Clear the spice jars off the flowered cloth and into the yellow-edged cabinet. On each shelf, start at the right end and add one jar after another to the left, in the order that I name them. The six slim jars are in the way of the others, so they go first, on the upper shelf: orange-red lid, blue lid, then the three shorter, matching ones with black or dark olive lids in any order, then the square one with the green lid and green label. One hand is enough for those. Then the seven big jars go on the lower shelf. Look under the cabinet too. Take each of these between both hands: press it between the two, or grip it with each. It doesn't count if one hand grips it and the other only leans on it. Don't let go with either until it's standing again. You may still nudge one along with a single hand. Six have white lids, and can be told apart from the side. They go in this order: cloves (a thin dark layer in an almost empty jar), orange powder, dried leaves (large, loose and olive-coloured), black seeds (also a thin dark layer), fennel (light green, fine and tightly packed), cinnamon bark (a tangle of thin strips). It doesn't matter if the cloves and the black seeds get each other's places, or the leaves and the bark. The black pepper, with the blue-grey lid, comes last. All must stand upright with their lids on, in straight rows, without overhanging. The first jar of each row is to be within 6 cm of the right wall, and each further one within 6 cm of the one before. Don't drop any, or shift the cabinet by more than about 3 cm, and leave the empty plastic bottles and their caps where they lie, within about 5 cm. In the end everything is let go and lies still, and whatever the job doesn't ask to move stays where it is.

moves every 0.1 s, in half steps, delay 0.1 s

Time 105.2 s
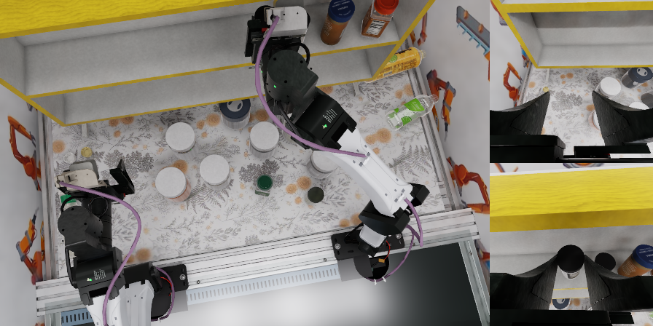C578 R512663356486502599599504514044 L424712295483522596598500517077

R473578527487494487490
R472578523488494489490
R474564516491494492490
R479552512493494495490
R484538508494496499490
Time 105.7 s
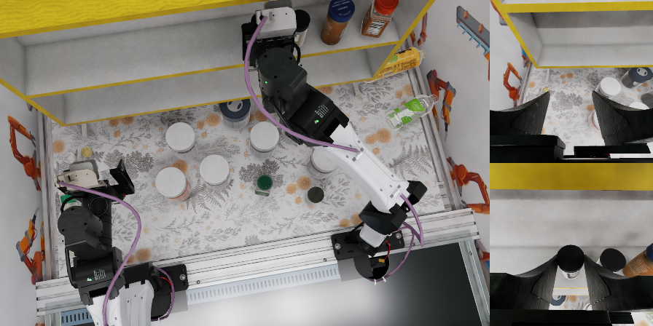C578 R510672358485508598599499515044 L424712295483522596598500517077

R487532506496496501490
R489528506
R491524505
R494514502
R496514501
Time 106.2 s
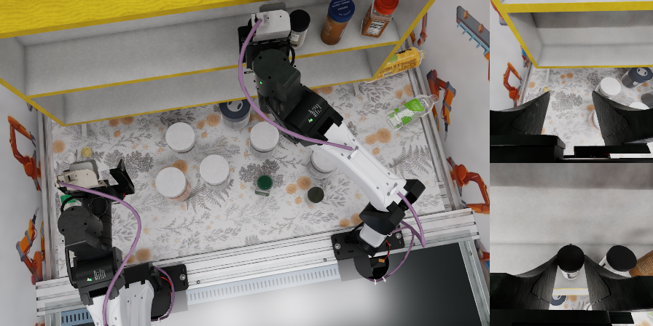C578 R509676359485510598599498516044 L424712295483522596598500517077

R494514499
R496514501
R496514501
R494514499
R494514499
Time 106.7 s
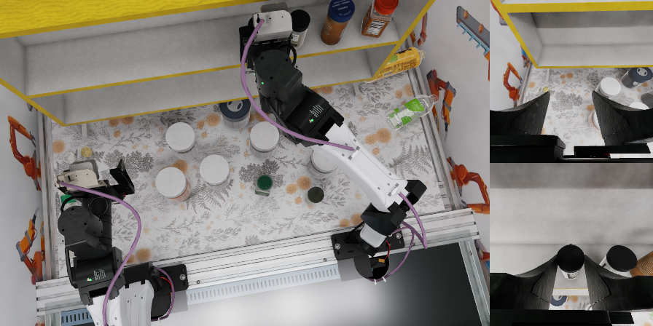C578 R509676359484509598599500516044 L424712295483522596598500517077

R494512499
R494512499
R494512499
R494512499
R496512501
R496512501
R496512501
R496512501
R496512501
R496512501
R497510500
R498510501
R498510501
R498510501
R497510500
R497510500
R498510501
R498510501
R498506501497500497524
R498502501497500497524
R504500476497500497522
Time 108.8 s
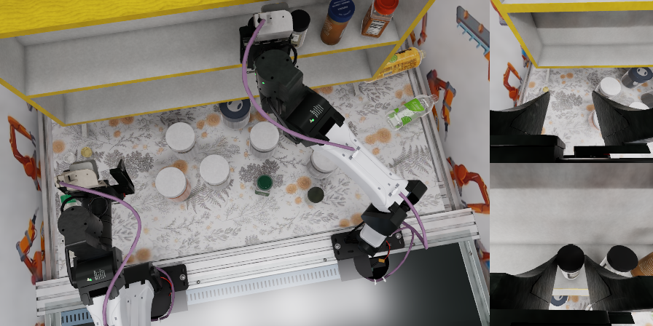C578 R509677359483511598598500518054 L424712295483522596598500517077

R510482456
R521468431507504505500 L505500503
R536444411512504508500 L509500505
R548416427517510514500 L508500504
R573408440520512518500 L530498514500502497500
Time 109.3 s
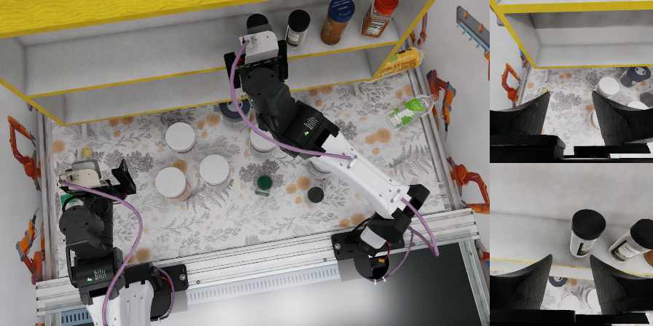C578 R506687349477521595597494525066 L425712296485522596599500515077

R587424449516510516500 L552496525500502497500
R581442460513510513500 L553494527
R577444471513508513505 L545494530500496497500
R573448482513504513505 L542488533502492496500
R574460486512500511500 L556480537503494495500
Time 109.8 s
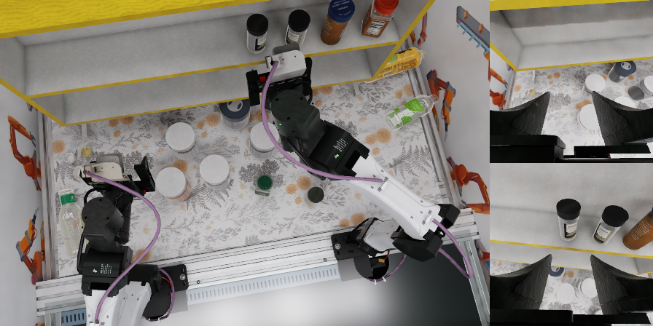C578 R516684340476520595597496526069 L438714299494526596600499507077

R560454492515502511500 L538474528506492495500
R556450493516502513506 L537472526506490495500
R556450493516500513506 L546474522508492494500
R565456494515500511500 L569472524508498494500
R556446496517500512500 L551474521508496494500
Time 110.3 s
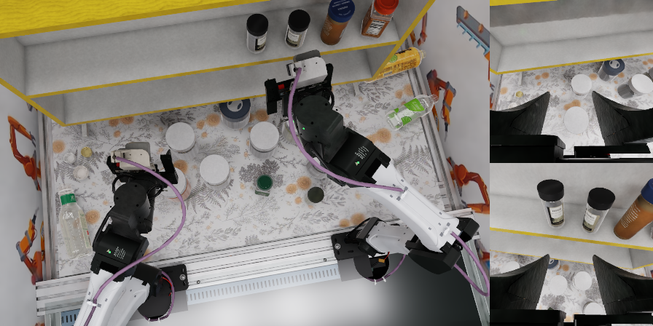C578 R525688338473524593596496528076 L451716304498529596600499502077

R553444492520500512500 L549478519508494494500
R553450492519500510500 L557478516508496494500
R560456495518502509500 L577478515506500492500
R550446498520502509500 L555478514506496492500
R549446496520502509500 L554482510506494492500
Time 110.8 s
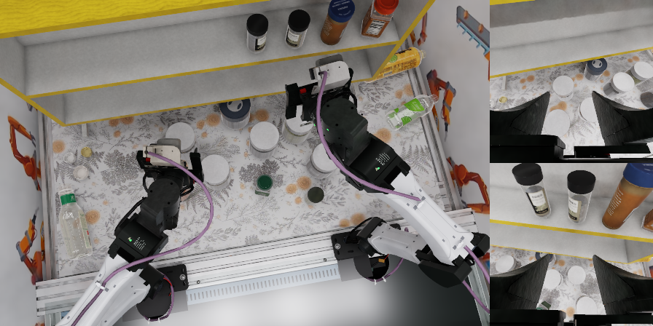C578 R535691336472526593596499529076 L466716306504530595600498496077

R550452495522500508500 L559482506508494494500
R556458496521502506500 L578484503508498494500
R546450496524502507500 L559486506506496495500
R542444497525502508500 L557486503506494492500
R544448497524502507500 L561486499506494492500
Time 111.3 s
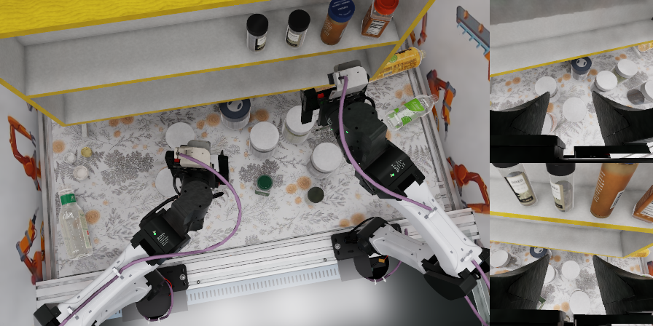C578 R542695335471527592595500530076 L480718305509529595600498492077

R553452498524504507500 L579488495506496492500
R543444499526504507500 L560492497505494493500
R540446495527502504500 L557494494505492493500
R542450497527502504500 L559494490506492492500
R548454499527504504500 L577496486508496494500
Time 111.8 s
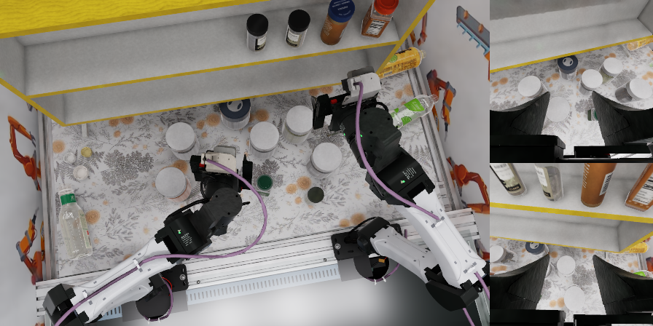C578 R549699333471529591595501530076 L494719303512528595599496489077

R540448501528504506500 L559498490506494495500
R536444499529502504500 L557500487506494495500
R537444498529502504500 L560500485506492495500
R544450497529504504500 L575502478508494494500
R537444501529504504500 L559504483506494495500
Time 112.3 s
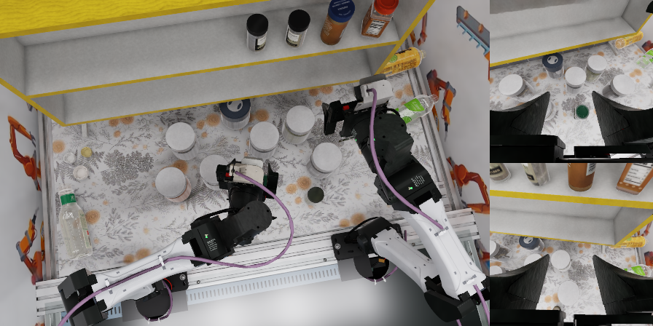C578 R556704331472531591596502529076 L509721298515526595599495486077

R534444501531504503500 L554510481505494496500
R534446501530504502500 L556508477506492495500
R541454500528506500500 L571512470506494495500
R535446502531504500500 L557514474506494498500
R534448501530504499500 L551520477504494499500
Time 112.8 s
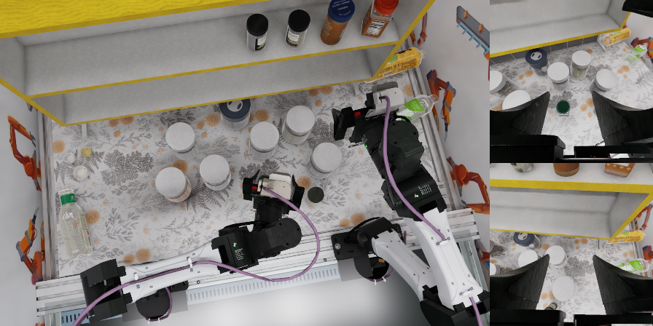C578 R563708329473531591596504527076 L522725292518525595598495483077

R534450501530504499500 L551524474506492498500
R538452500530506499500 L563530466506494498500
R533448502530506499500 L550528472504494499500
R530448502532506497500 L545534476506494501500
R531452503530506496500 L543538477504492499500
